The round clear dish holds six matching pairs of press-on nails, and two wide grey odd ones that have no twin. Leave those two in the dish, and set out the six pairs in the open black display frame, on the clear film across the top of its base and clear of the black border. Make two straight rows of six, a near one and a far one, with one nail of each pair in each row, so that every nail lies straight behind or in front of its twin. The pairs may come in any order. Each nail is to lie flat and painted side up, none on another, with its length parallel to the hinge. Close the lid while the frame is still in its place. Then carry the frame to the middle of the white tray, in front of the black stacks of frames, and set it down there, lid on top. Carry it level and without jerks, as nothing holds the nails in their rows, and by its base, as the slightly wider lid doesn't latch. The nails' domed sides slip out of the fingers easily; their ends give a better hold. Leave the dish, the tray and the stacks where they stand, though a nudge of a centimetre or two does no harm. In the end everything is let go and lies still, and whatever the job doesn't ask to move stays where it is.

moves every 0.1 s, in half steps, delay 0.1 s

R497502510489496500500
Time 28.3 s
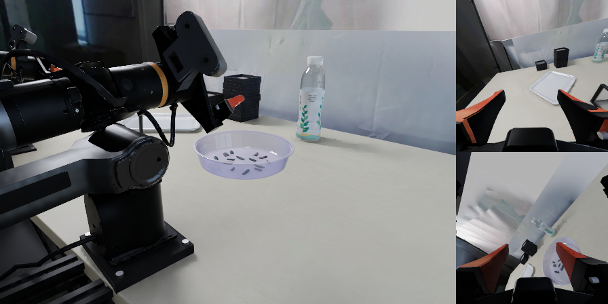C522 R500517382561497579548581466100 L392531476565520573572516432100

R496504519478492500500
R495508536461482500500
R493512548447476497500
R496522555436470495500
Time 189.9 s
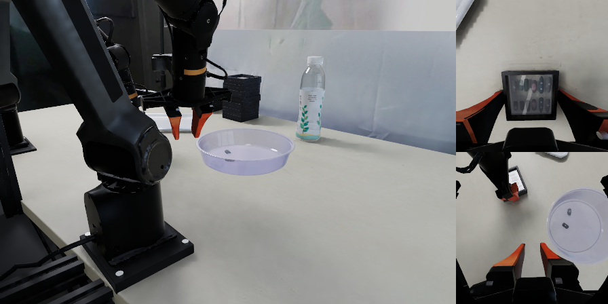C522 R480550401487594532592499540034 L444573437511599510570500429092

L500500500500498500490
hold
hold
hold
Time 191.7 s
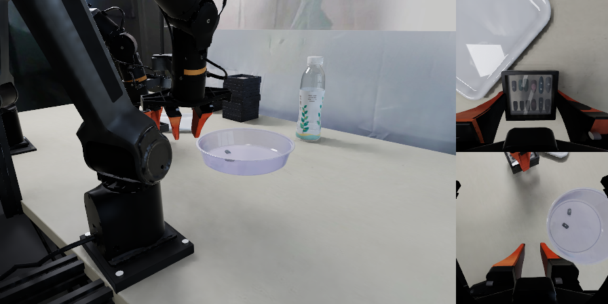C522 R480550401487594532592499540034 L446566461511599511572499430086

L509494608
L509494608
L509492608500504500500
L509492608
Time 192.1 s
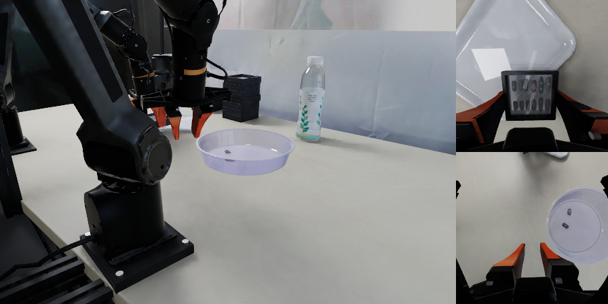C522 R480550401487594532592499540034 L447567480511599511572500430086

L508498593
L507504579
L505512552
L507518534
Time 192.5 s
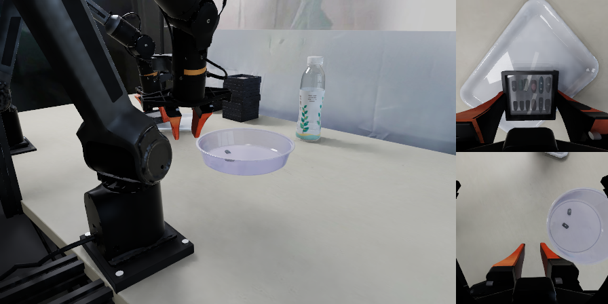C522 R480550401487594532592499540034 L447569496510599510571500430086

L508518516
L510514509
L511504506
L511504506
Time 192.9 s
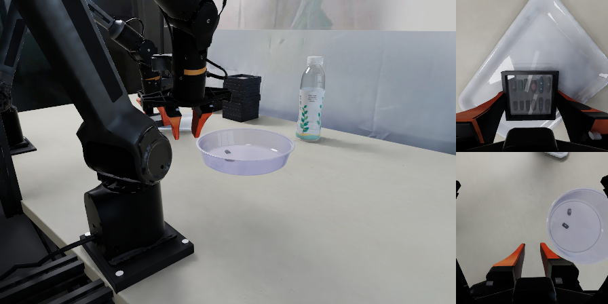C522 R480550401487594532592499540034 L447571498509599509571500429086

L510504505
L508504505
L508504503
L508504503
L508504503
L508504503
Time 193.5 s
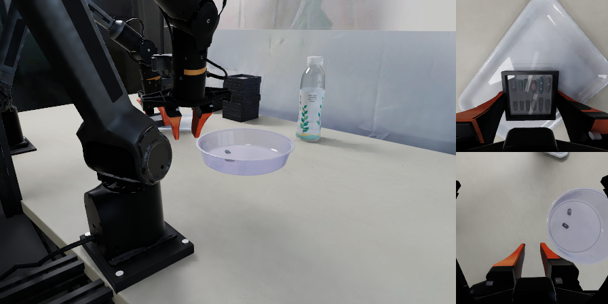C522 R480550401487594532592499540034 L447571498510599510571500429086

L508504503
L503504501
hold
hold
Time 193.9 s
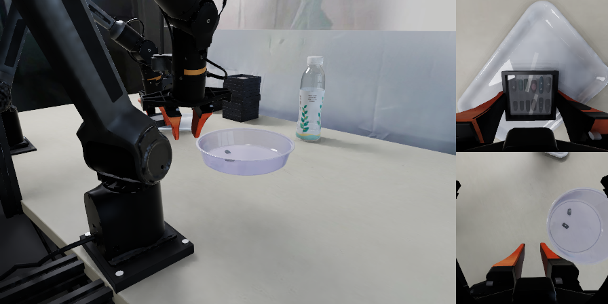C522 R480550401487594532592499540034 L448571498511599510570499429086

L499504498501500502514
L499504498501500502514
L499500498500500500509
L497496499
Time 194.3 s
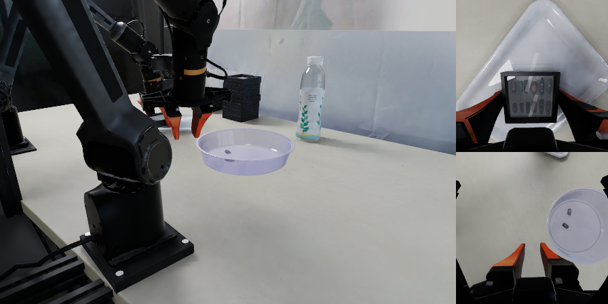C522 R480550401487594532592499540034 L448572499511599510571499429098

L497496497
L497496497
L497486497
L497476499
L495446498
L497416499
L500396500
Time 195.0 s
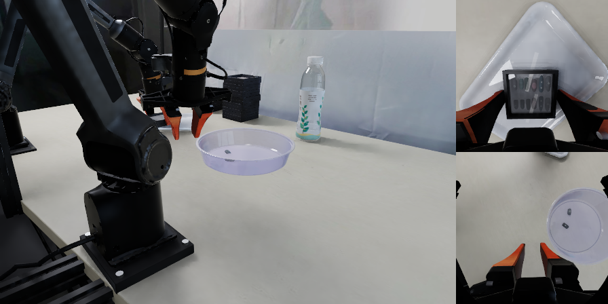C522 R480550401487594532592499540034 L448569498511599510570499429099

L501390504
L501412502
L498434501
L498462501
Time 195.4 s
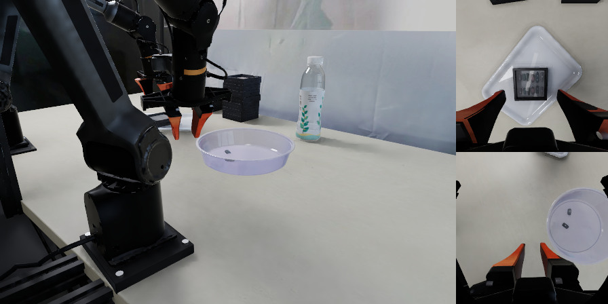C522 R480550401487594532592499540034 L448555498511599509570499429099

L499476503
L501482502
L501484504
L501484504
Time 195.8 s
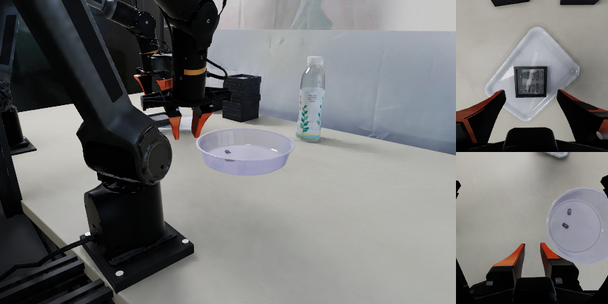C522 R480550401487594532592499540034 L448553498510599509570499429099

L501484504
L501486502
L501492502
hold
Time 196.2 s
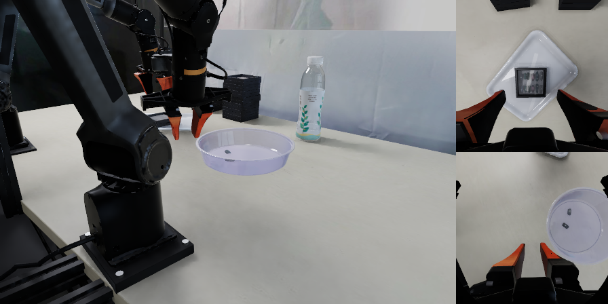C522 R480550401487594532592499540034 L448551499511599510570499429099

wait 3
R511502502496508500500
R523504504491518499500
R546508508485534499500
R563514512478544500500
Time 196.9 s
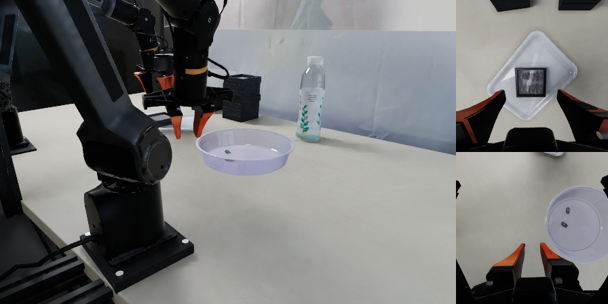C522 R482550402488594531594500535034 L448551499511599510570499429099

R574516514472554500500
R580518514470558499500
R582522513467562498500
R582528511467562498500
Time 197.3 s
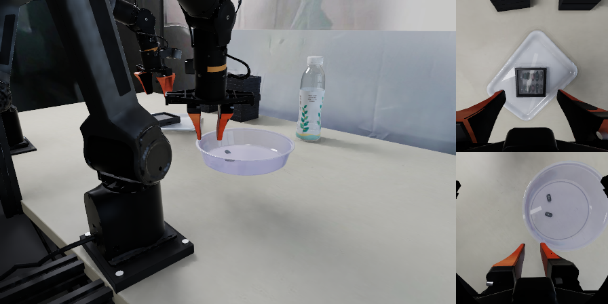C522 R494552404496598519600503506034 L448551499511599510570499429099

R566548509470558499500
R552566506473554497500
R531574503482534498500
R518572502490518497500
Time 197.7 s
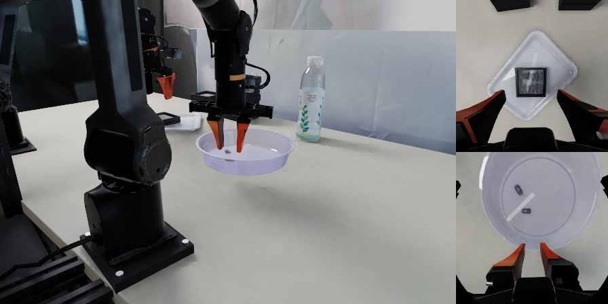C522 R504560405499600503597502474034 L448551499511599510570499429099

R511554506
R506540504
R502524499
R500514494
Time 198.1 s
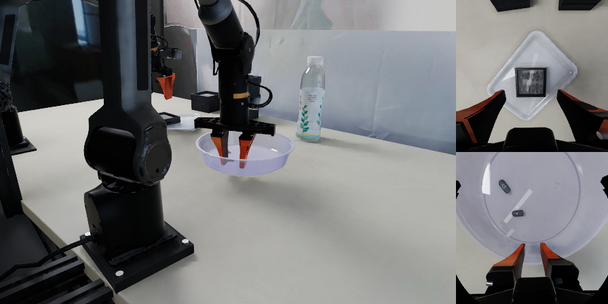C522 R505568406500600501595501469034 L448551499511599510570499429099

R498510488
R495508482
R497506480
R497504482
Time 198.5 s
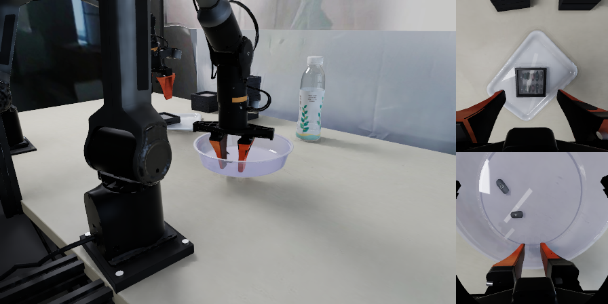C522 R504570403499600500595501469034 L448551499511599510570499429099

R500502483
R501502485
R501502487
R500502489
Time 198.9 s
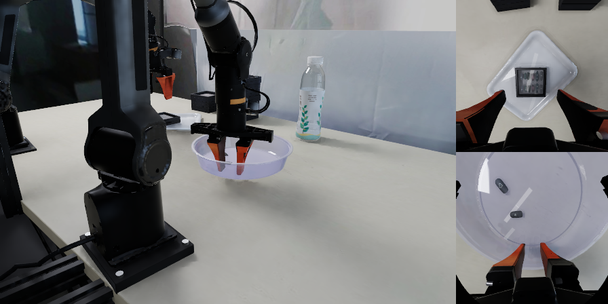C522 R504570401499600500595501468034 L448551499511599510570499429099

R502500493
R503500497
R504496499
R504492499
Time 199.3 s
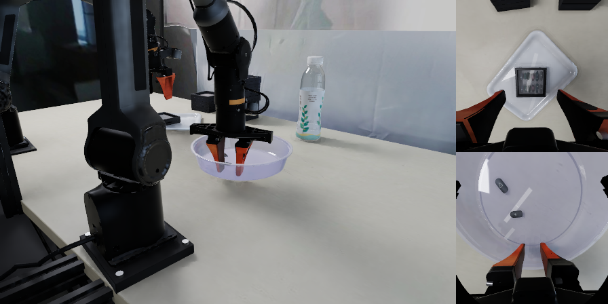C522 R503570400499600500595501468034 L448551499511599510570499429099

R504476499
R503462497
R503438497
R503422497
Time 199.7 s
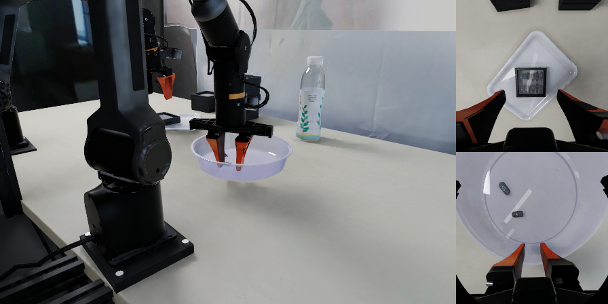C522 R503564400500600501595501468034 L448551499511599510570499429099

R503424497
R503432497
R503452497
R503466497
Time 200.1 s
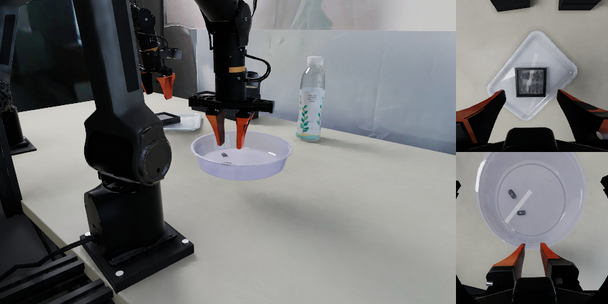C522 R503553401500600502595501468034 L448551499511599510570499429099

R503482497
R503490497
R504494499
R504496500
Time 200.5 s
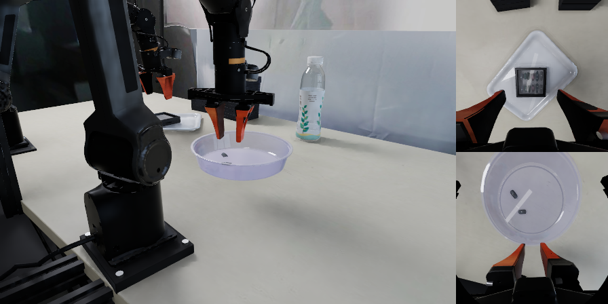C522 R503552400500600501595501468034 L448551499511599510570499429099

R506496500
R506496500
R504496500
hold
hold
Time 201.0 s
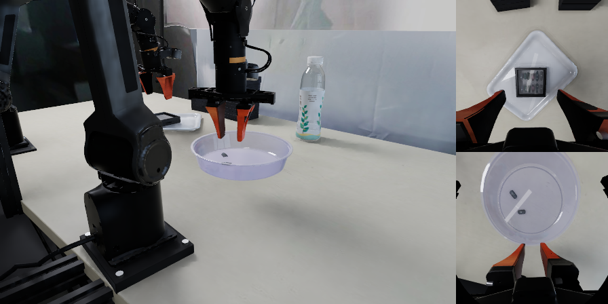C522 R504551400500600501595500469034 L448551499511599510570499429099

hold
hold
hold
hold
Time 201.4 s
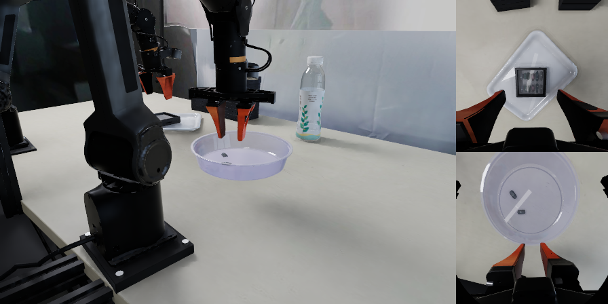C522 R504551400501600501595500469034 L448551499511599510570499429099

hold
hold
hold
hold
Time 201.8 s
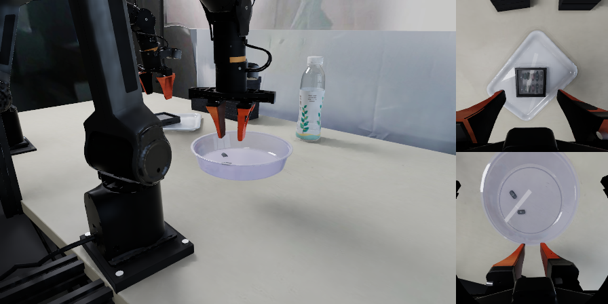C522 R504551400501600501595500469034 L448551499511599510570499429099

hold
hold
hold
hold
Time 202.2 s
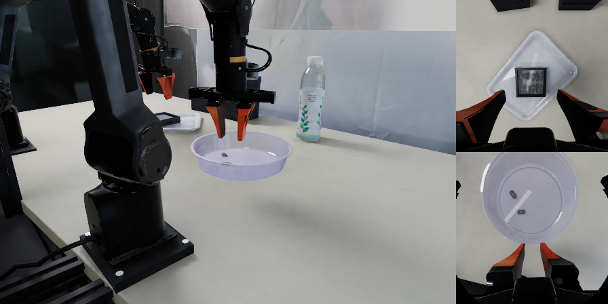C522 R504551400501600501595500469034 L448551499511599510570499429099

done
